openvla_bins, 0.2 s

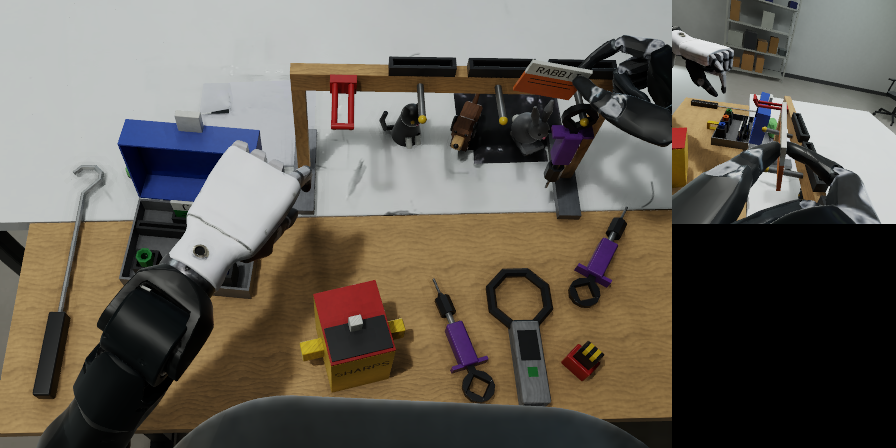R 237 -146 710, -97 -9 21, 14 -96 23, 3, tips 8 113 154, 9 140 170, 0 109 113, -18 110 112, -34 114 112. L -38 -24 746, 44 -2 90, 45 -86 -24, 21, tips 15 95 166, 16 141 173, 13 100 115, 31 105 113, 47 106 109. Camera 872, 0 -45 -89

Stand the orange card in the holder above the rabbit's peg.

143 112 130 116 129 120 0 128 128 128 128 128 128 128 128 128 128 128 128 128 128 128 128 128 128 128 128 128 73 128 128 128 128 128 128 128 128 128 128 128 128 128 128 128
